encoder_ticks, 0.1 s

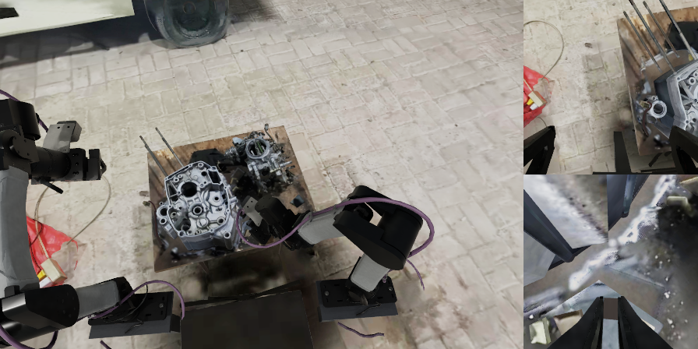R joints 51 96 29 21 -1 -2, 226 -27 19, 41 54 -73, 80 -60 0, 11. L joints 14 74 91 -80 6 11, 271 360 303, 46 1 -89, 2 -100 0, 90. Camera -118 -36 872, 52 -4 -85, -7 -100 0
2626,3145,2373,2283,2032,2030,11,2203,2893,3078,1143,2113,2178,90

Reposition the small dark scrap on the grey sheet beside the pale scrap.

2626,3145,2373,2283,2032,2030,24,2203,2893,3078,1143,2113,2178,90
